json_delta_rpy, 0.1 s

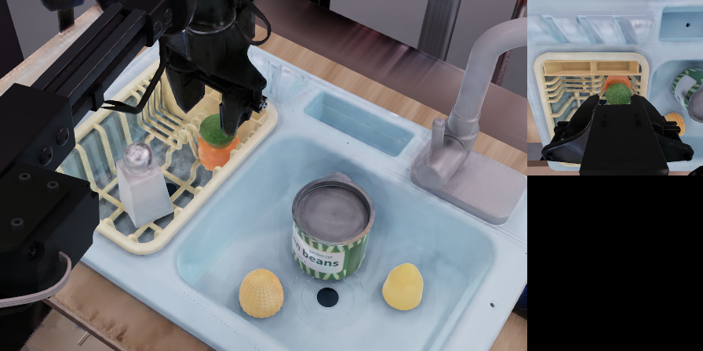R 357 88 117, 0 1 -100, -5 -100 -1, 33. Camera 28 -172 571, 51 33 -79, 54 -84 0

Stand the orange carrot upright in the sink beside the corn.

{"arm": {"position": {"x": 0.5, "y": 0.1, "z": -5.7}}}
